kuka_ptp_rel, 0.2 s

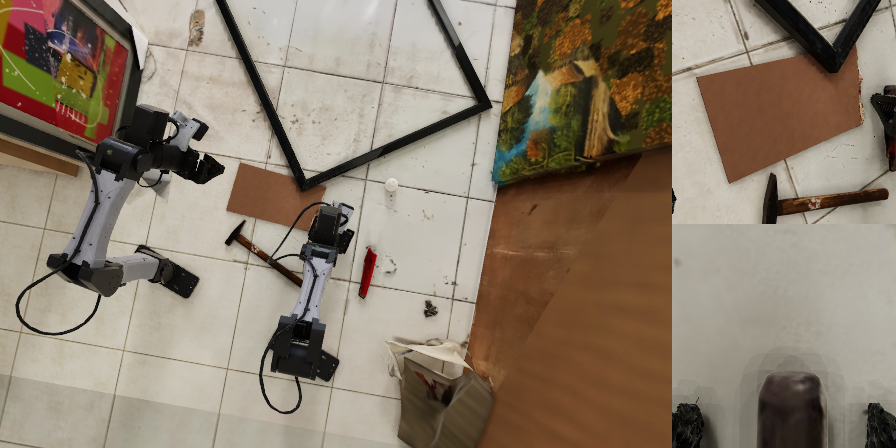R joints 18 99 52 -22 4 12, 348 -129 14, 38 4 -92, 9 -100 0, 69. L joints 9 85 89 -75 28 0, 317 202 239, 34 -42 -84, -1 -90 44, 94. Camera 259 -185 1302, 8 4 -100, 50 -87 0

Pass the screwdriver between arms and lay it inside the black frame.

R: PTP_REL {A1 -0.15, A2 0.05, A3 0.06, A4 0.08, A5 -0.11, A6 -0.41}
R: GRIP(28.6)
